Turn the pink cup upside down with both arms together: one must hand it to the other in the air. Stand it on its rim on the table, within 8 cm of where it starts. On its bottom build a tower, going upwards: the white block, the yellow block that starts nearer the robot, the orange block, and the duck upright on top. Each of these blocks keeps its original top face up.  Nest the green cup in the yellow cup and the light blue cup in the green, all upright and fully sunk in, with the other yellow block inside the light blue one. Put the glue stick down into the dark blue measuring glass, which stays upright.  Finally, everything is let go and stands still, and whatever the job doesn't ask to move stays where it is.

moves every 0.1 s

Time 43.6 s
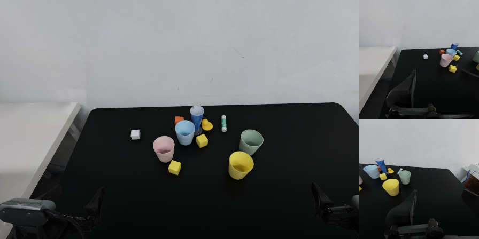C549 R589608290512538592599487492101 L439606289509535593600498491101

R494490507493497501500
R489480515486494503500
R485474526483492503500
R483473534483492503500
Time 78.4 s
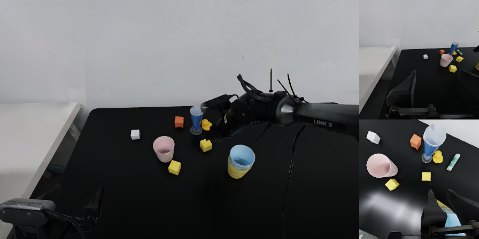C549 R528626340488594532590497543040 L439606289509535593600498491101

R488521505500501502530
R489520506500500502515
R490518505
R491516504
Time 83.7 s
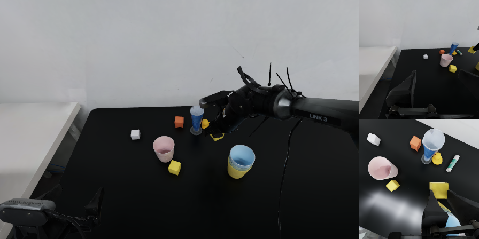C549 R529621341489595530590497543031 L439606289509535593600498491101

R530461466492496497500
R528474464492496497500
R524485466492496497500
R517492473493496498500
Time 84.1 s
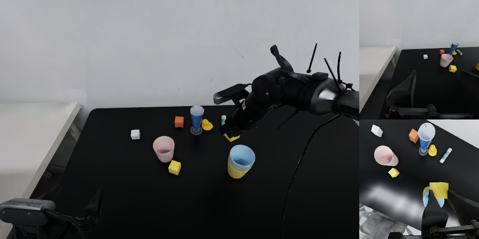C549 R537611333491597524589497546031 L439606289509535593600498491101

R514500477494497498500
R511506479494497499500
R510509481495497499500
R508508483495498500500
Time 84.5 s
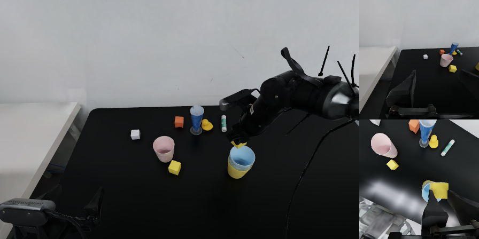C549 R541613328492598519587498549031 L439606289509535593600498491101

R506506486497498500500
R505504488
R504504490498498500500
R504503491
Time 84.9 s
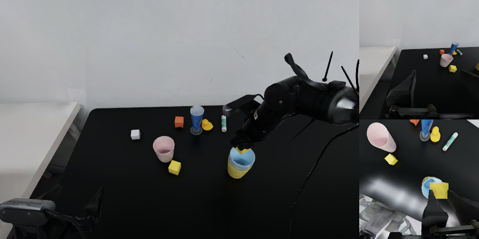C549 R543615324492598516587499550031 L439606289509535593600498491101

R503503491
R502502493
R501501495
R500500497
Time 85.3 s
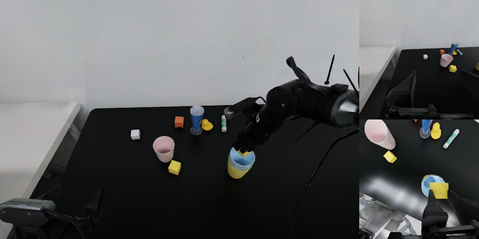C549 R544616323493598516587499550031 L439606289509535593600498491101

R499499497
R499499497
R499499497
R499499498
hold
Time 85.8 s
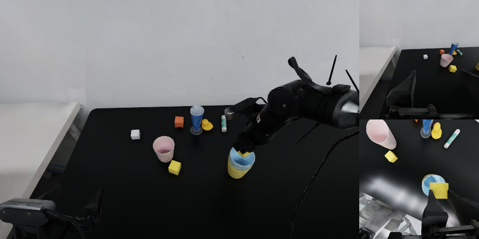C549 R544615322492598516586499550031 L439606289509535593600498491101

hold
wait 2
R501506499
R502513498
R502522499
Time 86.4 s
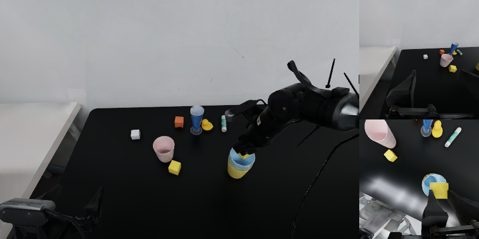C549 R545618322491598516586499551031 L439606289509535593600498491101

R501526500
R500526501
R500519501
R500516501
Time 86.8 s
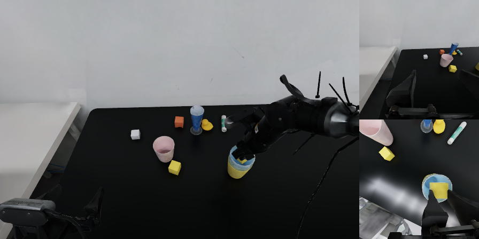C549 R545624322491598516586499551031 L439606289509535593600498491101

R500516501
R500516500
R500515500
R500514500
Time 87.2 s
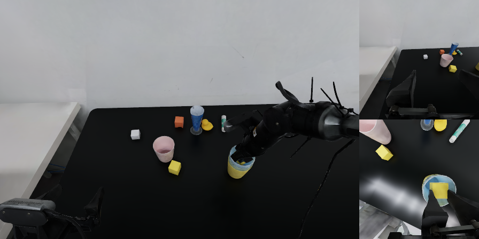C549 R545628322491598517586499551031 L439606289509535593600498491101

R500513500
R500513500
R500511500
R500509500
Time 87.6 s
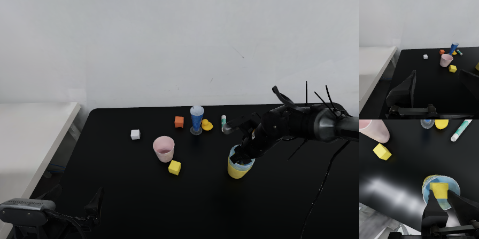C549 R545630322491598517586499551031 L439606289509535593600498491101

R500506499
R500505499
R500505499
R500505499
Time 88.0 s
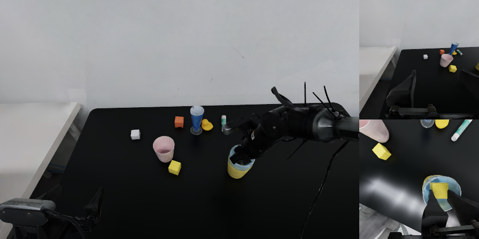C549 R545631322491598516586499551031 L439606289509535593600498491101

R500504499
R500502499
hold
R500501500499500500514
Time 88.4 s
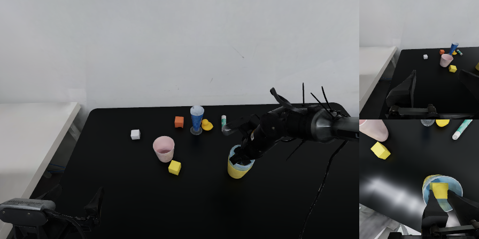C549 R545632322491598516586499551034 L439606289509535593600498491101

R500501500499500500506
hold
hold
hold
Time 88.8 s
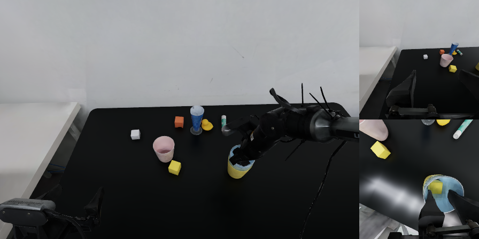C549 R545632322491598515586500551038 L439606289509535593600498491101

hold
R500485501
R500471501
R500457506501503500500
R500449510501506499500
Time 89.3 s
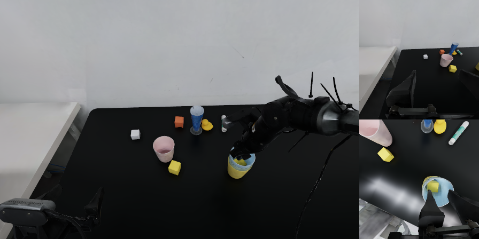C549 R544623324491598516587500550038 L439606289509535593600498491101

R500467522502512499500
R500487532503517499500
R501501528503514498500
R501510529503515498500
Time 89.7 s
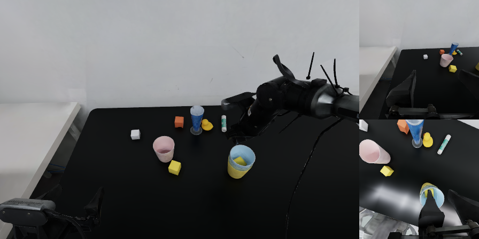C549 R543619332494598519593499536038 L439606289509535593600498491101

R500513533504516499500
R499511531505514499500
R498513535506515500500
R497515538507516501500
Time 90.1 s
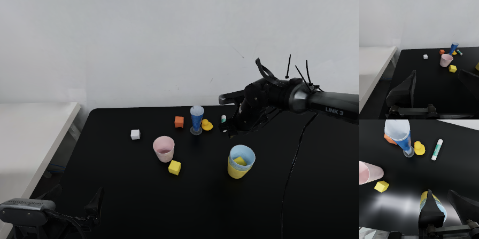C549 R542624342498597522598497520038 L439606289509535593600498491101

R497512533507514501500
R497515534507515501500
R497516534507515502500
R497515533507514502500
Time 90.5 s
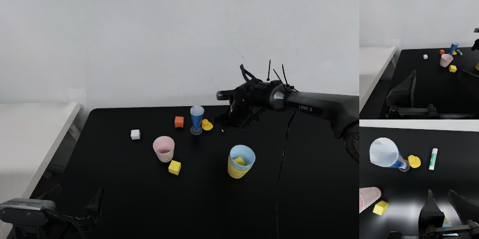C549 R541631352501596527600498503038 L439606289509535593600498491101

R498515527506511502500
R499513522505508501500
R500512518505506501500
R500509516504505500500
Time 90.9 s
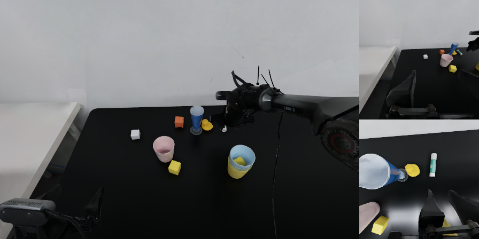C549 R540637358503595530600499494038 L439606289509535593600498491101

R500506514504504500500
R500504512504503500500
R500503510503502501500
R500503510503502501500
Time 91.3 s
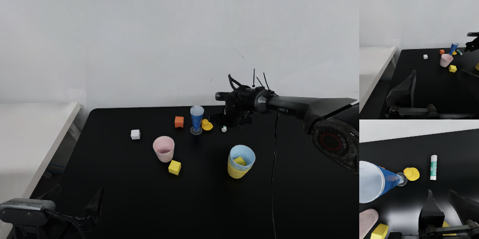C549 R540640360504595531600499491038 L439606289509535593600498491101

R500503510503502501500
R499503510503502501500
R499501508503501500500
R500498506
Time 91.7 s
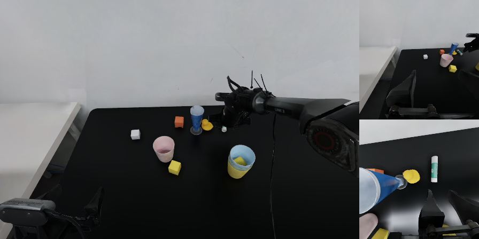C549 R540642362504595532599500489038 L439606289509535593600498491101

R500496505
R500496505
R500496504
R500496504
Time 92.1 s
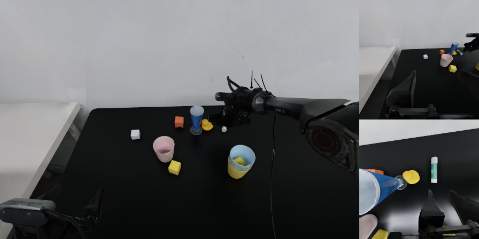C549 R540641362504595532599500489038 L439606289509535593600498491101

R500497503
R499497502
R499498501
R499498501
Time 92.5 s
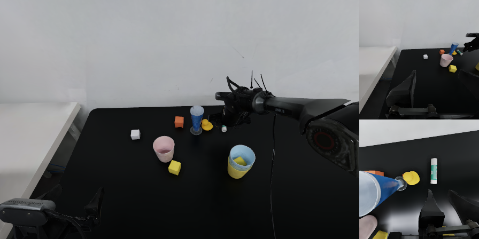C549 R540641363504594534599500489038 L439606289509535593600498491101

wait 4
R501510504
R502518507500501500500
R503523508
R504520505
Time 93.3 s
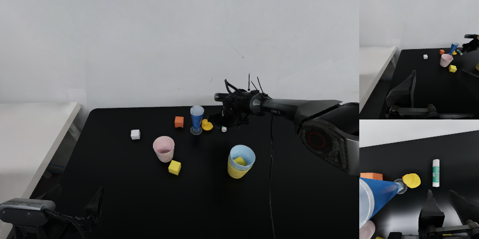C549 R540645365504594534599500489038 L439606289509535593600498491101

R505517505
R504515505
R503515505
R503514504
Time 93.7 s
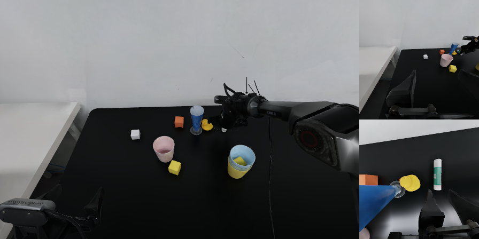C549 R540649366504594534599500488038 L439606289509535593600498491101

R503513504
R504512504
R504512503
R504512502
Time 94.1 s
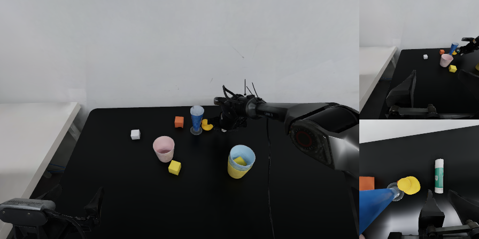C549 R541652367504594534599500488038 L439606289509535593600498491101

R503509501
R503506501
R503505501
R503504500
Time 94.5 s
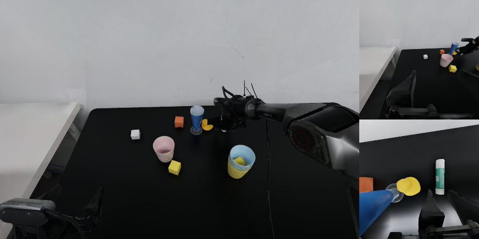C549 R540652368504594534599500488038 L439606289509535593600498491101

R503505499
R504505499
R503504499
R502503499
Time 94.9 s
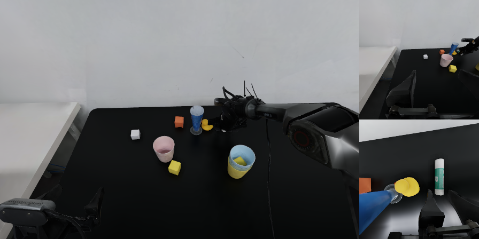C549 R541653368504594534599500488038 L439606289509535593600498491101

R501502499500501500475
R500501499500500500475
R500501499500500500488
R500501499499500500495
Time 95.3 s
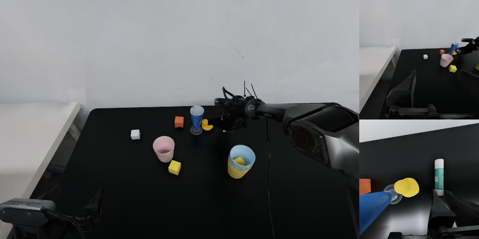C549 R541653368504594534599500487018 L439606289509535593600498491101

R501501499499500500495
R501501499499500500495
R504486498499502501504
R508471497499504502500
R507461497499510506500
R503455499499515510500
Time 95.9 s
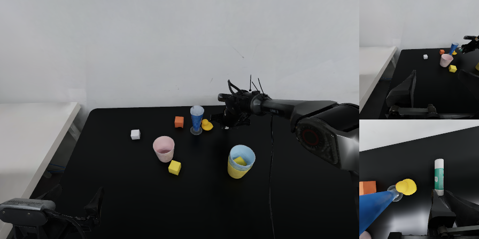C549 R543647368503594533598503482018 L439606289509535593600498491101

R498459500498519513500
R495462500497520514500
R492463500496520515500
R490464499496520516500
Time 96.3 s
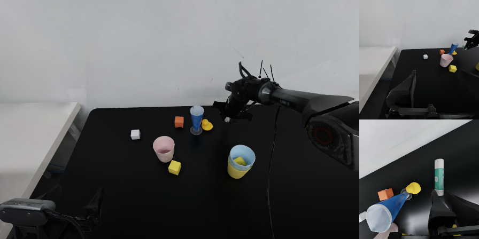C549 R542636368497595530591515461018 L439606289509535593600498491101

R488464499495520517500
R487463498495519517500
R485463497495518518500
R484463496494518518500
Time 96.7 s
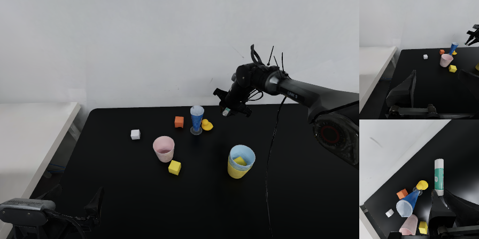C549 R538627368486595527577527442018 L439606289509535593600498491101

R482464495493517519500
R481464494493516519500
R480465493492515520500
R479466493492514520500
